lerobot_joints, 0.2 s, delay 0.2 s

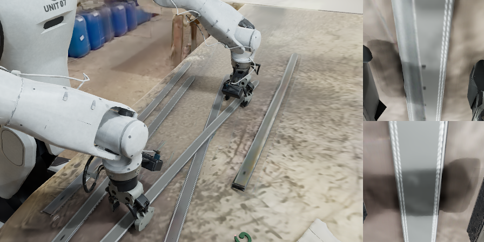R joints 7 -60 -36 -82 -17 -26 51, 433 -187 9, 1 1 -100, 100 -9 0, 85. L joints -3 -70 96 -32 35 -41 36, 499 467 11, 0 0 -100, -99 10 0, 69. Camera 759 -579 606, -36 75 -55, 90 43 0
{"right_j1.pos": 7.5, "right_j2.pos": -59.6, "right_j3.pos": -35.6, "right_j4.pos": -81.6, "right_j5.pos": -17.4, "right_j6.pos": -26.4, "right_j7.pos": 51.0, "right_grip.pos": 71, "left_j1.pos": -2.7, "left_j2.pos": -70.1, "left_j3.pos": 96.5, "left_j4.pos": -32.3, "left_j5.pos": 35.2, "left_j6.pos": -41.4, "left_j7.pos": 36.2, "left_grip.pos": 57}

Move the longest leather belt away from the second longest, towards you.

{"right_j1.pos": 7.8, "right_j2.pos": -59.7, "right_j3.pos": -35.6, "right_j4.pos": -81.9, "right_j5.pos": -17.2, "right_j6.pos": -26.1, "right_j7.pos": 51.5, "right_grip.pos": 65, "left_j1.pos": -2.8, "left_j2.pos": -70.1, "left_j3.pos": 96.6, "left_j4.pos": -32.5, "left_j5.pos": 35.5, "left_j6.pos": -41.5, "left_j7.pos": 36.5, "left_grip.pos": 53}
